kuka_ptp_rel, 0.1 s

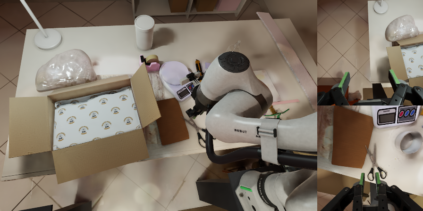R joints 19 -12 17 -155 4 142 11, 321 -260 148, -1 -3 -100, 38 -92 2, 30. L joints 5 -62 6 -159 2 127 10, 352 542 412, 49 1 -87, 1 -100 0, 91. Camera 109 -14 809, 37 -13 -92, -16 -98 8

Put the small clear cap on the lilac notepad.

R: PTP_REL {A1 -0.11, A2 0.91, A3 -0.28, A4 -0.83, A5 -0.14, A6 1.92, A7 -1.04}
R: GRIP(30.5)
